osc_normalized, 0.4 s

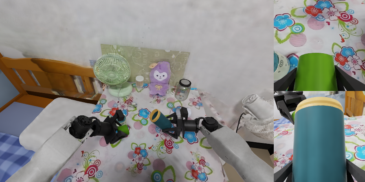R 552 -80 105, 11 99 -13, 98 -13 -12, 69. L 512 126 111, 33 -66 -67, -90 -44 0, 54. Base. Camera 158 60 683, 75 0 -66, 0 -100 1

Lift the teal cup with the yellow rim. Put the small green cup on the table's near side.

[0.031, 0.042, 0.080, 0.408, 0.399, -0.327, -0.50, -0.512, -0.045, -0.346, -0.010, 0.026, -0.125, -0.18, 0.000, 0.000, 0.000]
